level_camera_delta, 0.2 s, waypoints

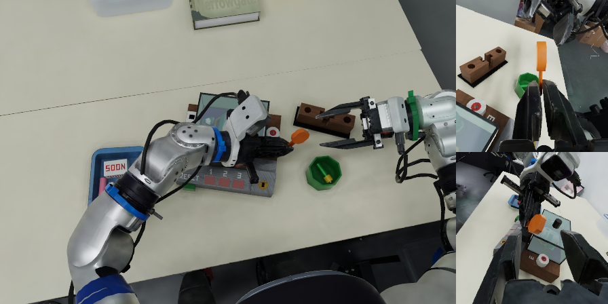R 156 504 224, -97 23 -10, -16 -30 94, 38. L 99 536 208, 93 34 11, 23 -33 -91, 2. Camera 686, 0 94 35, 100 0 0

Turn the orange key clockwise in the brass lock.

R502504499451501522501 L500493502533507479498
